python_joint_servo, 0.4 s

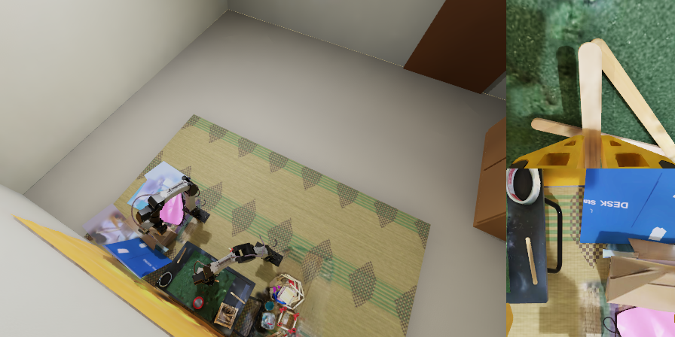R joints -13 76 97 -83 -6 -11, 272 -351 308, 48 1 -88, 0 -100 -1, 94. L joints -38 118 88 -54 -1 40, 330 62 44, 11 -5 -99, -97 -23 -9, 8. Camera 327 378 1814, -42 -24 -87, -49 87 0
right.servo_j([-0.229, 1.324, 1.694, -1.455, -0.113, -0.188])
right.gripper.move(0.094)
left.servo_j([-0.656, 2.054, 1.538, -0.943, -0.017, 0.691])
left.gripper.move(0.008)

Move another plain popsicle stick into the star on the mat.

left.servo_j([-0.666, 2.073, 1.518, -0.910, -0.044, 0.692])
left.gripper.move(0.000)
